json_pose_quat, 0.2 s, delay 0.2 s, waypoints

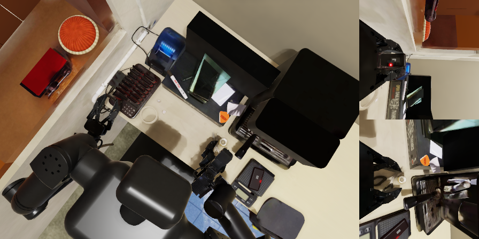R 290 -146 65, 61 -4 -79, -6 -100 1, 56. L 166 346 133, 98 17 8, 16 -99 3, 49. Camera 212 23 1182, 6 4 -100, 62 -79 0
{"right": {"position": [0.290, -0.146, 0.065], "rotation": [0.012, 0.945, -0.025, 0.325], "gripper": 0.056}, "left": {"position": [0.166, 0.346, 0.133], "rotation": [0.050, -0.675, -0.067, -0.733], "gripper": 0.049}}

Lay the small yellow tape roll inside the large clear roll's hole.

{"right": {"position": [0.301, -0.144, 0.055], "rotation": [0.028, 0.948, -0.088, 0.303], "gripper": 0.055}, "left": {"position": [0.166, 0.346, 0.134], "rotation": [0.050, -0.674, -0.067, -0.734], "gripper": 0.030}}
